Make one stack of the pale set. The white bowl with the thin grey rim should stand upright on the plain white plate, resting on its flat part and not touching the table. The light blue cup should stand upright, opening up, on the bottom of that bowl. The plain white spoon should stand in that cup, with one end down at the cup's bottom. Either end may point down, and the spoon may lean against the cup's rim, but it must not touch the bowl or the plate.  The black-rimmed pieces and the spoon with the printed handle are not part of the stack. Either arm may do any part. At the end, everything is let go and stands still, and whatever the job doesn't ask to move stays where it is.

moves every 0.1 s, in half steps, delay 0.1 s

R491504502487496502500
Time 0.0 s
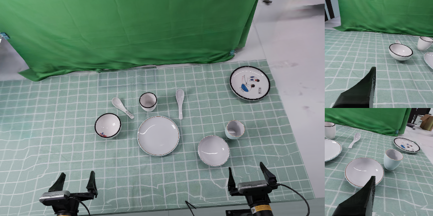C564 R564700293496537593597479513099 L420698283497529596599492505099

R485508505475492503500
R465512513455486501500
R451516519440482502500
R445522521440482496477
R449518520456488495477
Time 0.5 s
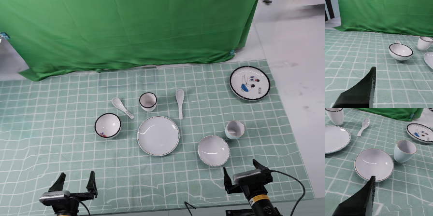C564 R558704295487560579595485526093 L420698283497529596599492505099

R442522525455490489489
R427528536458496477480
R407534545458498467480
R405536546474508466476
R411538547489512465485
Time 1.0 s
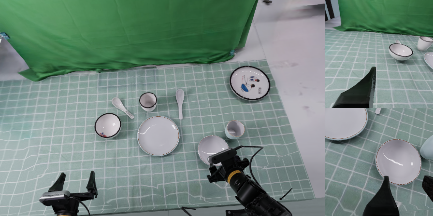C564 R542710300491584554591485538053 L420698283497529596599492505099

R435534540500512471493
R453528531507512477500
R478514520507508485500
R496506511504506491500
R503500507503502495500
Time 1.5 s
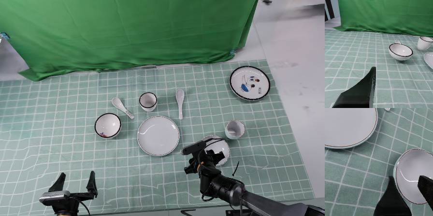C564 R530717306507585552590472534042 L420698283497529596599492505099

R503498505
R503500505
R505500505
R504500503
hold
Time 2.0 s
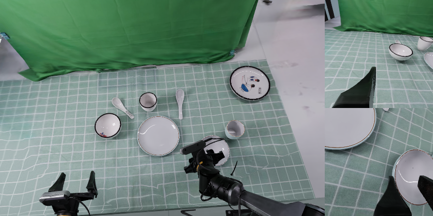C564 R530717306509585552589470533042 L420698283497529596599492505099

hold
hold
hold
R497516505
R496532509
R496546511499500504500
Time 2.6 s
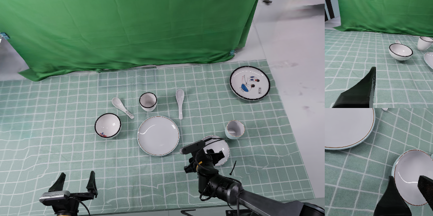C564 R531718307511584553589468533042 L420698283497529596599492505099

R496556511
R498550508
R501540506
R501526504
R504520501
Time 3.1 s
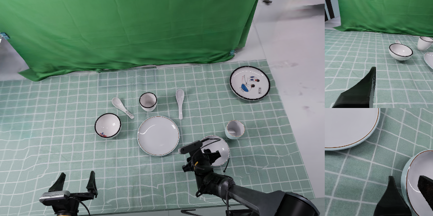C564 R529727309509584553589469533042 L420698283497529596599492505099

R504514499500500502481
R505510497498500502481
R505508497498500502491
R505508495
R503508495
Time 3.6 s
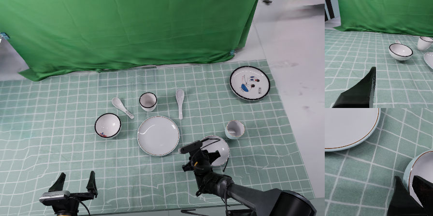C564 R529728310509584554589470533024 L420698283497529596599492505099

R505506495
R503504496498500500477
R502502498498500500477
R500502498500500500491
hold
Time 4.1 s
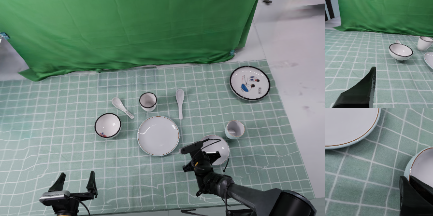C564 R530729309509585553590470533005 L420698283497529596599492505099

hold
hold
hold
hold
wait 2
R494476501500498500496
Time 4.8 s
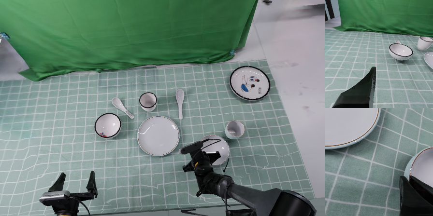C564 R530729309509584553590470533005 L420698283497529596599492505099

R487454504500496500496
R443436517500486500496
R402424531502478502496
R366428538504470503496
R353444540502468502496
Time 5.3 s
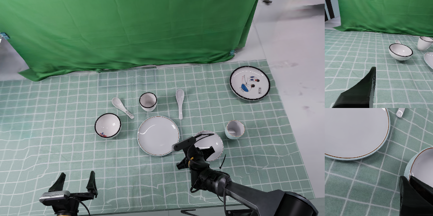C564 R520721312504585552587471540005 L420698283497529596599492505099

R349462539502468502496
R349472539502468502496
R358484537502468502496
R367492534502470502496
R397500526502476502496
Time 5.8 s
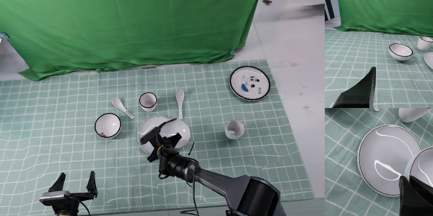C564 R489718319492585551577472558005 L420698283497529596599492505099

R421504519502482502496
R453496511502490502496
R472486509503494505496
R482478507503496507496
R485476505503498507496
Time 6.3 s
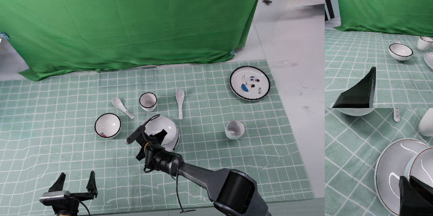C564 R479722322489586549571472565005 L420698283497529596599492505099

R485476505505498507496
R485476505505498507496
R487478505503498505496
R489482504
R493486503
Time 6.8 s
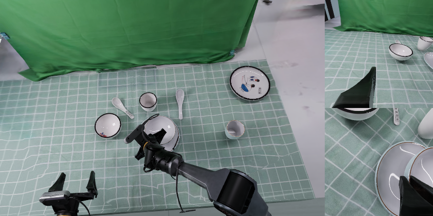C564 R478721322488586550571472565005 L420698283497529596599492505099

R498494500
R500496498
hold
hold
hold
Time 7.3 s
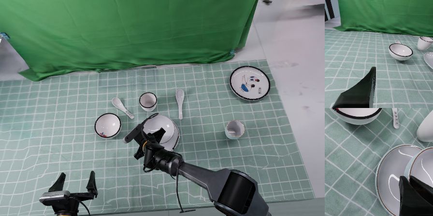C564 R477719322487585551571472565005 L420698283497529596599492505099

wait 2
R495518493502500502496
R491534486503500505496
R493540486
R495542493
R498536498
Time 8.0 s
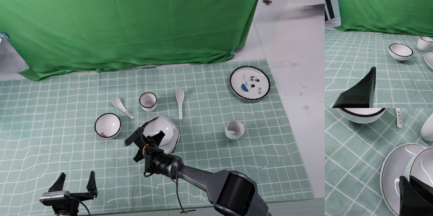C564 R476722321484584552572473564005 L420698283497529596599492505099

R502532500
R502524500
R502520500
R504518499498500498526
R504518499498500498526
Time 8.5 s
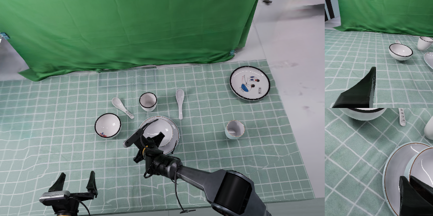C564 R476724321484584552572473564009 L420698283497529596599492505099

R504518499498500498517
R506518499
R507516497
R505514497
R502508498
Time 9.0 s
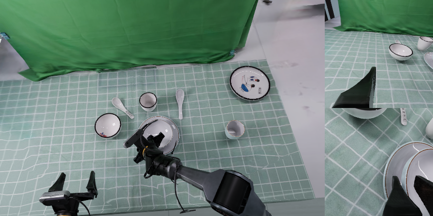C564 R476725320484584552571473565030 L420698283497529596599492505099

hold
hold
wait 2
R502474492501498504500
R506448483504498509500
R531416478507504516500
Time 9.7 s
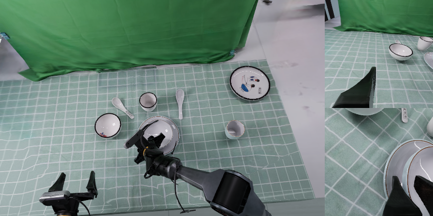C564 R477725320484584552571473565030 L420698283497529596599492505099

R551392478508510522500
R595408495504526521505
R628432512500538518505
R654458525497550514517
R663470529495556513515
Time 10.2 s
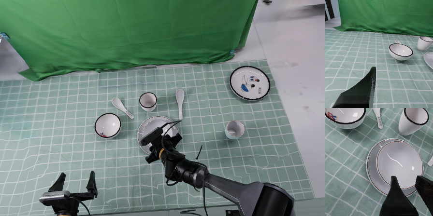C564 R492709318481580557582482554038 L420698283497529596599492505099

R665476529497562514521
R666480527497564514515
R666486527499568514521
R668488528499570514515
R668494526499574514522
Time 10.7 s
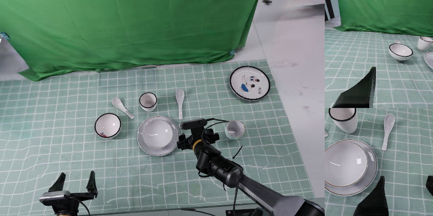C564 R525705325498580560599492515073 L420698283497529596599492505099

R666500525498576512516
R655508521496572509513
R644514517496568507507
R610516510495554503500
R583522504494542501500
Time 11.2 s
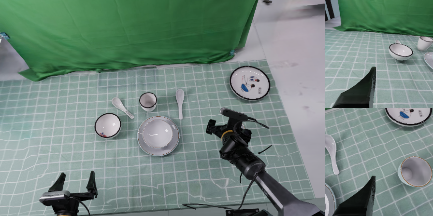C564 R557706331520581555594499466098 L420698283497529596599492505099

R549516502494524499500
R526504503496512499500
R512498502
R508496502
R508498500
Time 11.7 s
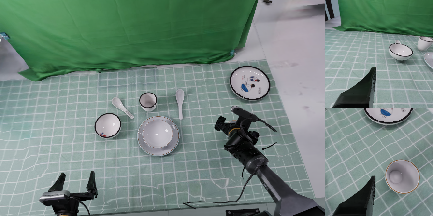C564 R565709332526583550589500454098 L420698283497529596599492505099

R506498499
R506498499
R504498501
hold
hold
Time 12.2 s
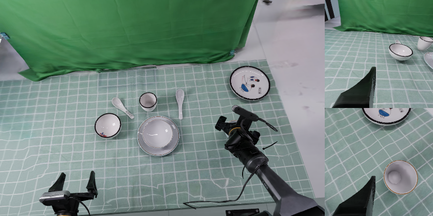C564 R566708332528583549588499453098 L420698283497529596599492505099

hold
hold
R505518505
R510538512500500498500
R511554515
R509560518500498498500
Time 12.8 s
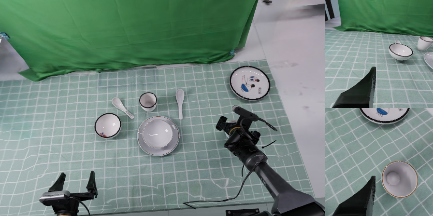C564 R567712333529583547588496452098 L420698283497529596599492505099

R505552517
R504542513
R500528508
R499520504
R498512502502498502492
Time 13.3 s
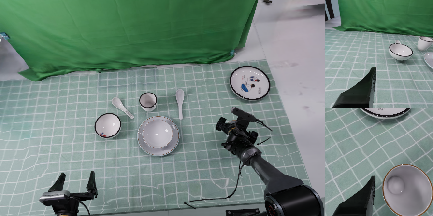C564 R569720336530583547588495452098 L420698283497529596599492505099

R496508499502500502492
R496506497
R496506497
R496504497
R496506497
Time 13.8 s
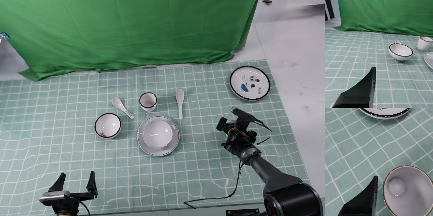C564 R569721336530582548587496451091 L420698283497529596599492505099

R496504497500498500465
R496502499500498500465
R498500500500498500480
R498500500500498500486
R498500500500498500486
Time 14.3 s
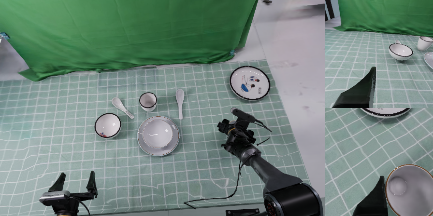C564 R569722336530582548588496452071 L420698283497529596599492505099

R498500500500500500486
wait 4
R490478498500496500490
R482454498498492500490
R437432499500480500490
R399416504502472500490
R369416504504466501490
R357422502504462501490
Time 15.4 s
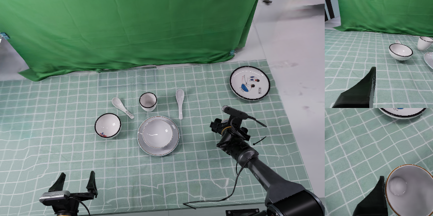C564 R557714335523584550593496463071 L420698283497529596599492505099

R351432500502462500490
R349438500502462500490
R345448499502462500490
R344460497500462500490
R344470497500462500490
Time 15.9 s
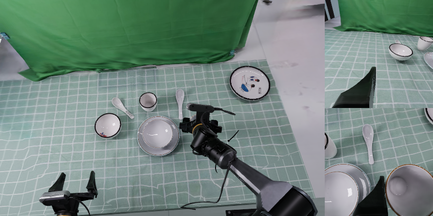C564 R524703335508583555600496491071 L420698283497529596599492505099

R343478499500462500490
R351494499500464500490
R364506499500468500490
R398514498502476502490
R427514499502482502490
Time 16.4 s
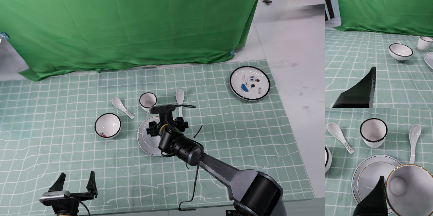C564 R494704334495584554598495517071 L420698283497529596599492505099

R456502503503488505490
R474490507503494505490
R484482507503496505490
R487480505503498505490
R489480506503498505490
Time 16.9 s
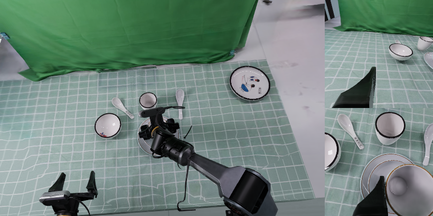C564 R488708333492584553597494523071 L420698283497529596599492505099

R491482506503500505490
R493486505
R496490501
R498494500
R500496500
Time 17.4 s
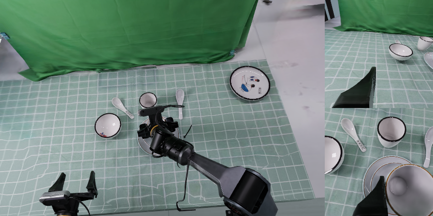C564 R486706334491584554597495524071 L420698283497529596599492505099

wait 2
R503518495
R504538489500500502490
R504554489
R502558492
R499550496
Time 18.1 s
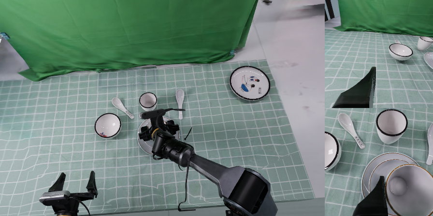C564 R487711333490584554597496523071 L420698283497529596599492505099

R498544498
R500534498
R500526498
R502520498
R502516498
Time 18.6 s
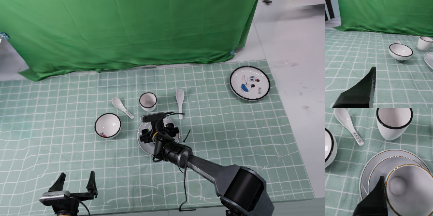C564 R487717333490583554597497523071 L420698283497529596599492505099

R503514496498498498527
R503512496498498498527
R503512496498498498518
R505512497
R505512497
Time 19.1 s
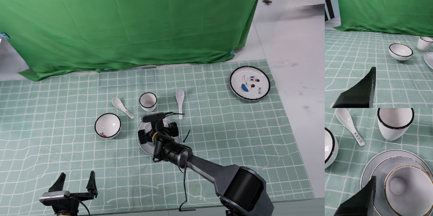C564 R486717333489583554597498523096 L420698283497529596599492505099

R505510497
R502508498
R502506500
R500504500
hold
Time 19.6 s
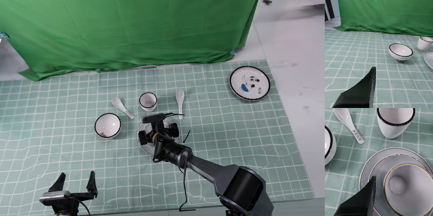C564 R487718332489584554597497524096 L420698283497529596599492505099

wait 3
R504474491503500505500
R506448483505498507500
R516410483509500516500
R525378489512500521500
R556408534503514517490
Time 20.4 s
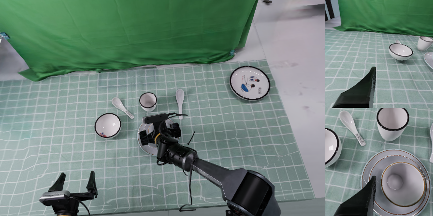C564 R488710330485581556597501525096 L420698283497529596599492505099

R584450578492526509490
R603504608477532502485
R601534614467530500490
R583566596461518500488
R566580579458510504493
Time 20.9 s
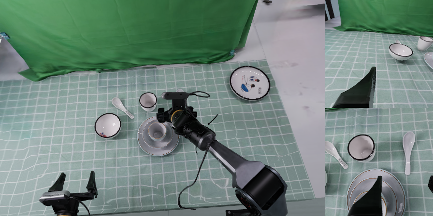C564 R505706348490586550599507507076 L420698283497529596599492505099

R543572550466504507500
R527558530472500507500
R510530512485498505500
R501508504493498505500
R498496502
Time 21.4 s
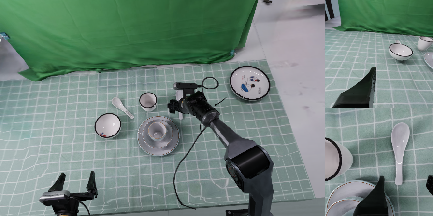C564 R513720356489594532599511502071 L420698283497529596599492505099

R500492502
R500492502
R500492502
R500494502
R500494500
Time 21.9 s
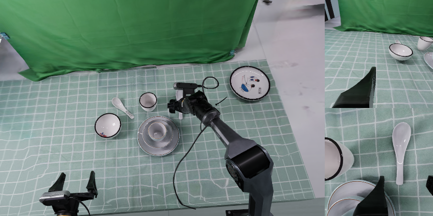C564 R512720357488594532599512503071 L420698283497529596599492505099

hold
hold
hold
hold
R501518506500500500490
R500538510502502500490
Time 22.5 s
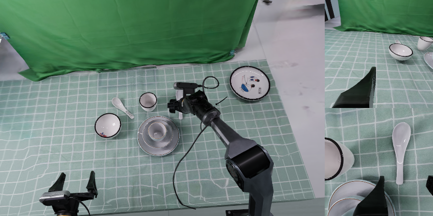C564 R512719357488594531599512502068 L420698283497529596599492505099

R497558514502502502472
R496572511502502502477
R498566508500502500478
R499554506500502500488
R499538504500502500491
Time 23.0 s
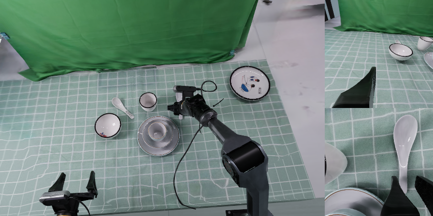C564 R512729358488594532599512502030 L420698283497529596599492505099

R499528504
R500520502
R502514500
R502512500500500500476
R502512500500500500476
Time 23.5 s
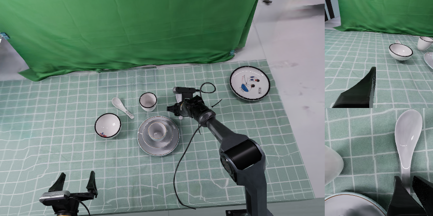C564 R512732359487594532599513502017 L420698283497529596599492505099

R502510498500500500491
R501510496
R501510496
R501510494
R503508495
